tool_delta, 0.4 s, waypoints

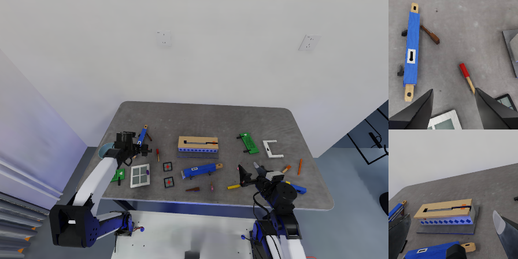R 239 631 319, -36 18 92, 88 39 27, 89. L -269 723 466, 12 76 64, 99 -5 -12, 45. Camera 890, 1 77 64, 100 -1 0

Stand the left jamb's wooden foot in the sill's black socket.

L530458587525454507499
